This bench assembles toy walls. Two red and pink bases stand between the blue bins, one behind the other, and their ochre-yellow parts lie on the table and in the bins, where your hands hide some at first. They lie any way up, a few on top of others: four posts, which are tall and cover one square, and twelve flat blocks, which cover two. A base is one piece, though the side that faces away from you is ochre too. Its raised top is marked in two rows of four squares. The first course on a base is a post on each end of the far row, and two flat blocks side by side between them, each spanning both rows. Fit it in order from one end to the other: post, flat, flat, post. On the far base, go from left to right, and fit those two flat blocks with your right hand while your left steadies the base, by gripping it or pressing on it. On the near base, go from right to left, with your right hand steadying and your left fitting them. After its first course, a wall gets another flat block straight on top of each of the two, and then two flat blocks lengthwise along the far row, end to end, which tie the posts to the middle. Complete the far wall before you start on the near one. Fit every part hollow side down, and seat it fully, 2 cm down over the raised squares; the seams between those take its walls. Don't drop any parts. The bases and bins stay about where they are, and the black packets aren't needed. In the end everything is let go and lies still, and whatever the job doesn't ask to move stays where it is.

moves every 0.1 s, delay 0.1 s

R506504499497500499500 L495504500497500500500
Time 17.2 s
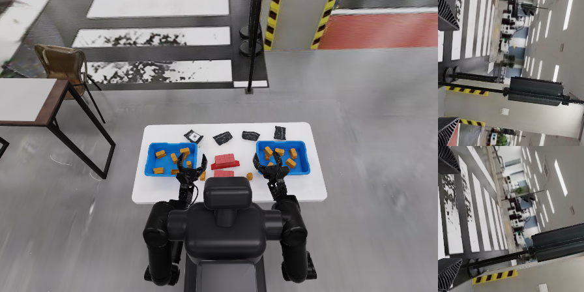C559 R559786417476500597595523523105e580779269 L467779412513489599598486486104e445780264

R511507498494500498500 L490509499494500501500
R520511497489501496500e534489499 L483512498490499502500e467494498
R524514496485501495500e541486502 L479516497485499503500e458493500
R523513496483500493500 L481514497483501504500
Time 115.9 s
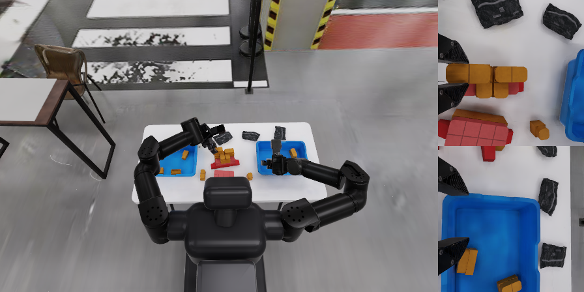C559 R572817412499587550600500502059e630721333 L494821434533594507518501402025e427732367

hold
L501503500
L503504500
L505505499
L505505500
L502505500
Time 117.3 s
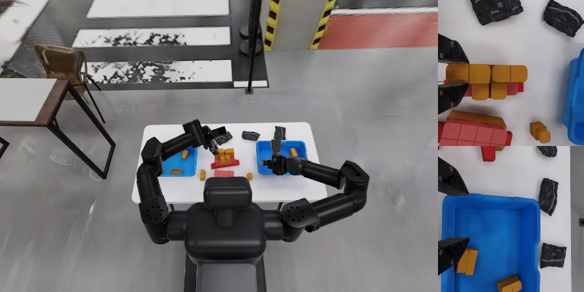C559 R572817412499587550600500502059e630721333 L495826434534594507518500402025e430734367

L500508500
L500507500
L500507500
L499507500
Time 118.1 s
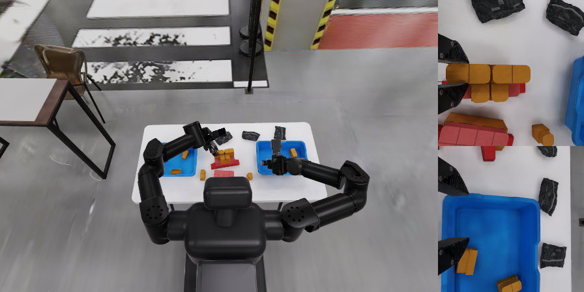C559 R572817412499587550600500502059e630721333 L496829434534594507518500402025e431736366

L499502499
L499502499
L499503499
L499503500
L499502500
L500500500
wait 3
L500500500500500500514
L500500500500500500514
L500500500500500500512
L500500500500500500506
hold
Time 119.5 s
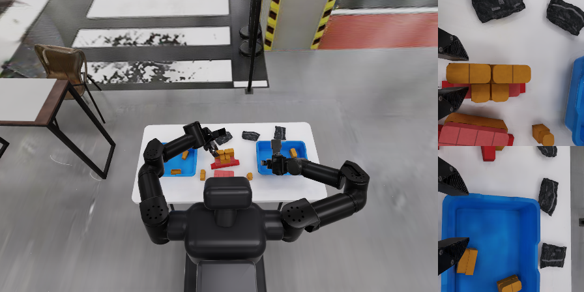C559 R572817412499587550600500502059e630721333 L495829434534594506518500402037e431736366

hold
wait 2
L500492500
L499485500
L487486500503504502500
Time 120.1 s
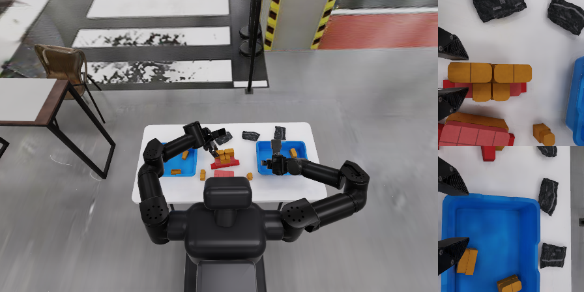C559 R572817412499587550600500502059e630721333 L495828434533594506518500402037e429735366

L475491499506509504500
L471499496507513506509
L476502495508515508509
L480504495509516508507
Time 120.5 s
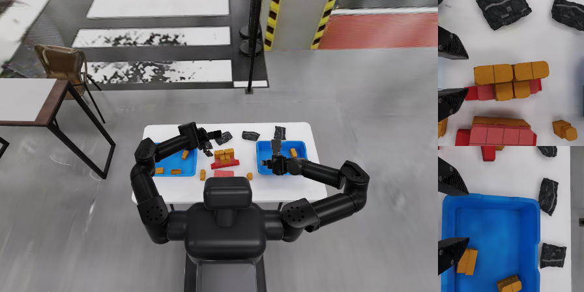C559 R572817412499587550600500502059e630721333 L485826433528596511505510401041e422732364

L481505496509516508500
L481505497509516509500
L483504497510516509500
L484504497510516508500
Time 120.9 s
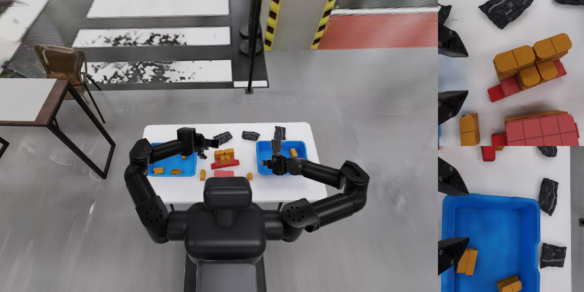C559 R572817412499587550600500502059e630721333 L477829433517596520477524406046e415729362

L484505496509516508500
L484504497509516508500
L485504497509515508500
L485504497509515508500e489499493
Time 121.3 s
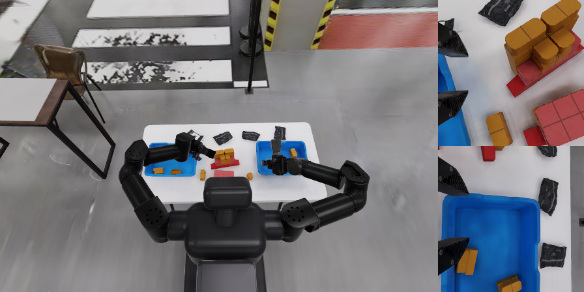C559 R572817412499587550600500502059e630721333 L471830432512595529456531416046e411727360

L486505497509516509500e489499493
L485506496508515508500
L486506495508515508500
L484503498509515509500
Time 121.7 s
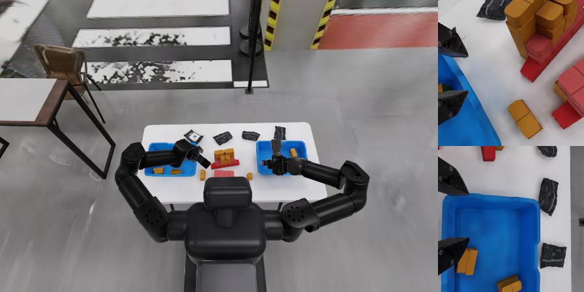C559 R572817412499587550600500502059e630721333 L464833432508591541433535435046e407726357

L486504496509516509500
L485505496509516508500
L485505496508515508500
L484505497508515509500
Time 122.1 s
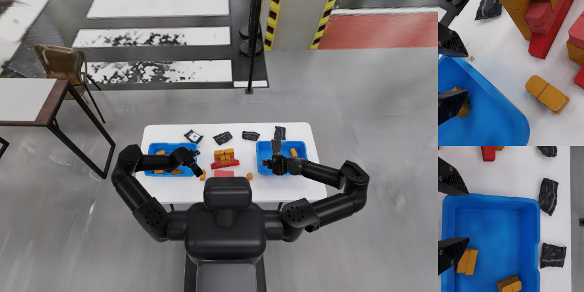C559 R572817412499587550600500502059e630721333 L458834431507586551416533457046e403724355

L485504498509515508500
L483505497509515508500
L482506496509515509500
L482506497509515509500
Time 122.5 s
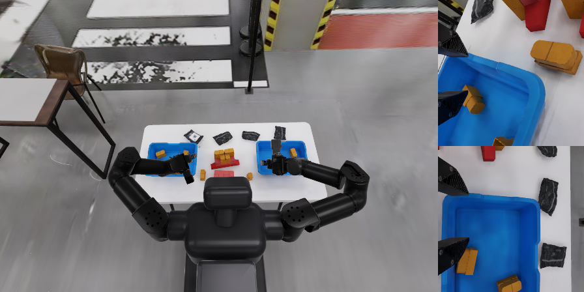C559 R572817412499587550600500502059e630721333 L452836430510579561405525482046e400723353

L482506497509514508500e491504491
L479506498509514508500e491505490
L478509497509514509500
L477511497509514509500
